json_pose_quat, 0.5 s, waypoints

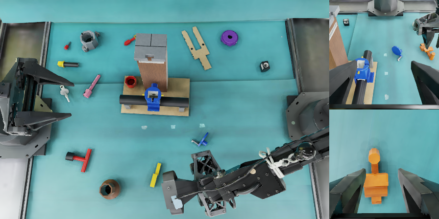R -167 -86 68, 3 14 -99, 97 22 6, 35. L -1 209 300, -1 -97 -23, -100 1 0, 60. Camera -158 -3 784, 26 2 -96, 0 -100 -2
{"right": {"position": [-0.167, -0.086, 0.068], "rotation": [0.031, -0.623, -0.779, -0.062], "gripper": 0.035}, "left": {"position": [-0.001, 0.209, 0.300], "rotation": [0.441, 0.551, -0.556, 0.439], "gripper": 0.060}}

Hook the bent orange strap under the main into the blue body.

{"right": {"position": [-0.176, -0.086, 0.061], "rotation": [0.062, -0.615, -0.785, -0.040], "gripper": 0.034}, "left": {"rotation": [0.440, 0.552, -0.556, 0.440]}}
